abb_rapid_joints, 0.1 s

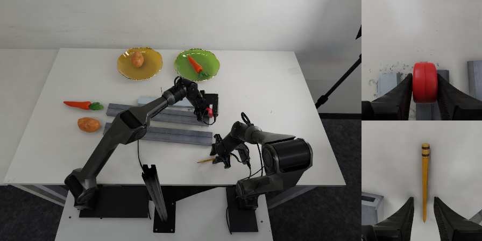R joints 12 83 -24 29 40 66, 153 -197 15, -6 30 -95, -98 -22 -1, 30. L joints -47 143 -132 -19 61 58, 356 -173 57, 7 -45 -89, -98 12 -14, 30. Camera -195 -36 889, 52 -2 -85, 0 -100 2
T_ROB_R: MoveAbsJ [11.6,82.6,-24.4,28.8,40.1,66.2], vmax, fine, tool0;
T_ROB_R: g_MoveTo 30.3;
T_ROB_L: MoveAbsJ [-46.8,143.0,-131.7,-18.5,61.5,58.2], vmax, fine, tool0;
T_ROB_L: g_MoveTo 30.0;

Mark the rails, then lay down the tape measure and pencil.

T_ROB_R: MoveAbsJ [11.6,83.0,-24.1,29.0,39.9,66.0], vmax, fine, tool0;
T_ROB_R: g_MoveTo 0.0;
T_ROB_L: g_MoveTo 0.0;
